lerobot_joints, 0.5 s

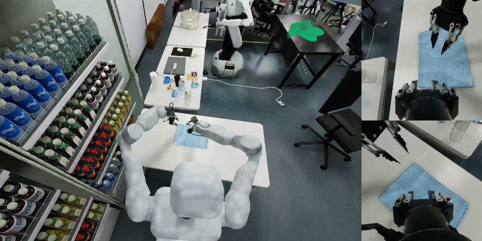R joints 35 67 -85 77 115 -39 18, 651 -5 102, 41 28 -87, 60 -80 3, 40. L joints -45 -70 112 -56 -63 -4 43, 702 101 128, 25 -43 -87, -95 8 -31, 39. Camera -90 23 1309, 57 4 -82, 7 -100 0
{"right_j1.pos": 35.4, "right_j2.pos": 67.1, "right_j3.pos": -85.0, "right_j4.pos": 77.4, "right_j5.pos": 115.2, "right_j6.pos": -38.9, "right_j7.pos": 17.5, "right_grip.pos": 45, "left_j1.pos": -44.7, "left_j2.pos": -70.0, "left_j3.pos": 111.7, "left_j4.pos": -56.2, "left_j5.pos": -62.7, "left_j6.pos": -4.0, "left_j7.pos": 43.1, "left_grip.pos": 44}

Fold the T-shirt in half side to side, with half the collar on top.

{"right_j1.pos": 32.2, "right_j2.pos": 73.2, "right_j3.pos": -83.1, "right_j4.pos": 82.8, "right_j5.pos": 139.6, "right_j6.pos": -18.4, "right_j7.pos": 40.8, "right_grip.pos": 45, "left_j1.pos": -44.6, "left_j2.pos": -69.7, "left_j3.pos": 111.7, "left_j4.pos": -54.5, "left_j5.pos": -64.0, "left_j6.pos": -3.8, "left_j7.pos": 48.3, "left_grip.pos": 45}
